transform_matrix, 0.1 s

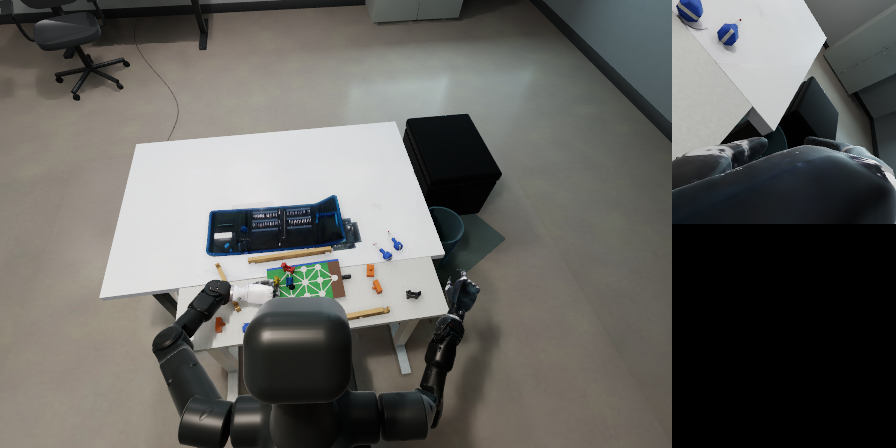R 454 -494 135, 92 14 -37, 38 -55 74, 28, tips -33 87 168, -36 138 179, -33 94 115, -52 94 112, -70 99 108. L 478 140 38, 72 -48 -50, -56 -83 0, 15, tips 4 93 163, 5 134 174, 14 99 111, 32 102 111, 50 107 111. Camera -87 -48 1237, 57 -3 -82, -3 -100 2
right matrix: 0.102 0.378 0.920 0.454 0.822 -0.553 0.135 -0.494 0.560 0.743 -0.367 0.135; gripper: 0.028; thumb: -0.033 0.087 0.168; index: -0.036 0.138 0.179; middle: -0.033 0.094 0.115; ring: -0.052 0.094 0.112; little: -0.070 0.099 0.108
left matrix: 0.410 -0.557 0.722 0.478 -0.280 -0.830 -0.482 0.140 0.868 -0.005 -0.497 0.038; gripper: 0.015; thumb: 0.004 0.093 0.163; index: 0.005 0.134 0.174; middle: 0.014 0.099 0.111; ring: 0.032 0.102 0.111; little: 0.050 0.107 0.111

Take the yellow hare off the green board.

right matrix: 0.102 0.377 0.920 0.454 0.823 -0.552 0.135 -0.494 0.559 0.744 -0.367 0.135; gripper: 0.033; index: -0.036 0.137 0.178
left matrix: 0.413 -0.542 0.732 0.474 -0.271 -0.840 -0.470 0.149 0.870 -0.004 -0.494 0.059; gripper: 0.006
